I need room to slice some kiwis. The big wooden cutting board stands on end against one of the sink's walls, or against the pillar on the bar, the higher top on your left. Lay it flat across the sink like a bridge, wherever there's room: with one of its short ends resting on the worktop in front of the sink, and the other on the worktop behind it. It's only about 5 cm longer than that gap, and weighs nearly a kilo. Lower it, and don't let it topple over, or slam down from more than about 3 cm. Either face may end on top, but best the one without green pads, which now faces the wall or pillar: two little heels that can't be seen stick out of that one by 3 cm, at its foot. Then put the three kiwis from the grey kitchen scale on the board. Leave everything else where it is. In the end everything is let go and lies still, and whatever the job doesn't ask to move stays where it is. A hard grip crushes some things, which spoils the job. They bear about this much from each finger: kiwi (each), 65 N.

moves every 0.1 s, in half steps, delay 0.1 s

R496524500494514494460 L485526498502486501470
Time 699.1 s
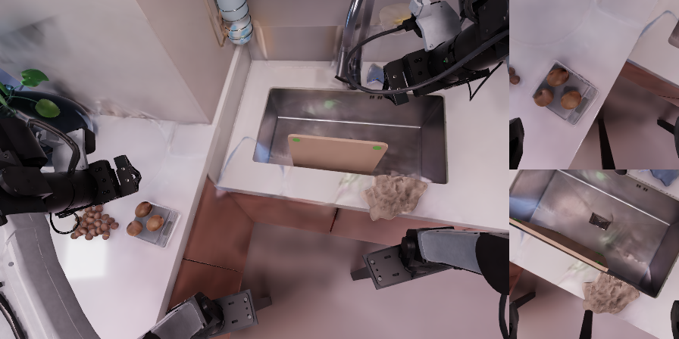C564 R553611329488590543597502523098 L411607295490590542598502520098

R490548501491528488460 L471552495504470500470
R493546501490528490465 L473550494504472500484
R500546504491538488486 L466546495510464503500
R505544507491546488493 L463544500514458508500
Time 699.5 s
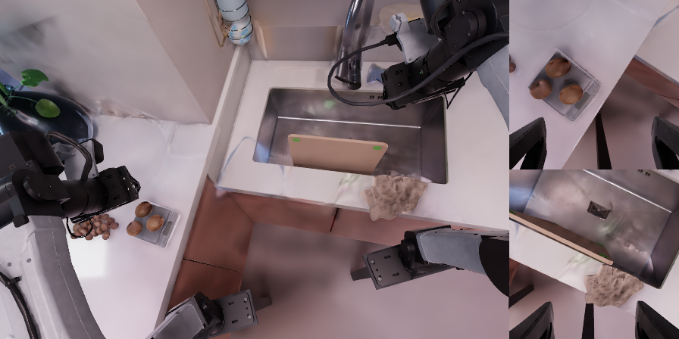C564 R549617328494592538598499518050 L409616294488591539596500529069

R503544506492540489500 L470538497512464507500
R499550506487542490500 L467542498512460507500
R501550507487546490500 L466548499514458508500
R502542505489540491500 L471544498510462506500
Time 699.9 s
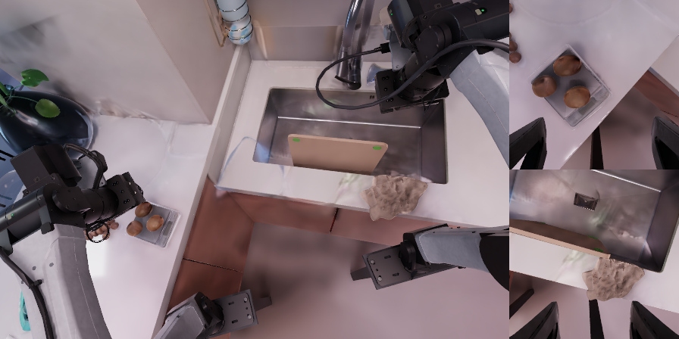C564 R548623328505594533600495501047 L405626293480590538590501544069

R499546502485542494500 L475550495510460506500
R499546502485546494500 L473552499514458508500
R498540499487540495500 L480550495512462507500
R496542495484540496500 L482552495512460507500
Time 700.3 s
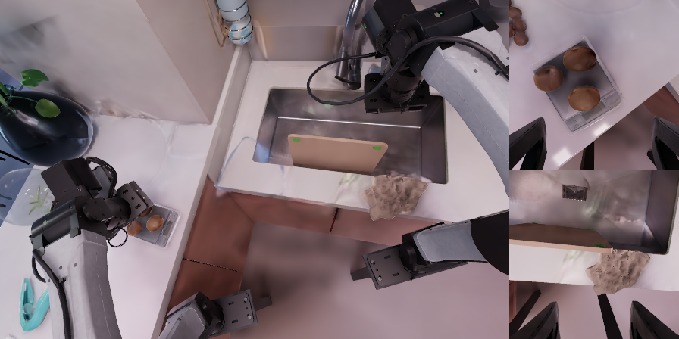C564 R545629329511596525598493484047 L402637292473590534580502560069

R498540492483544497500 L482552499515458511500
R499538490483540497500 L484552496513460510500
R496538491484542500500 L486558492511460509500
R491534491486542501500 L485558494513458510500
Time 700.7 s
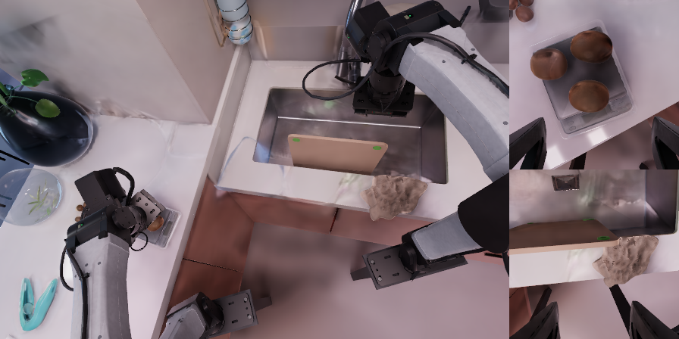C564 R542636330515598516593491465047 L402650290465589530568502573069

R490530490485540503500 L490556494511460509500
R485534489483544506500 L490532497509470508500
R480534491483548509500 L486508504509480508500
R475532491487554511500 L486496504508486507500
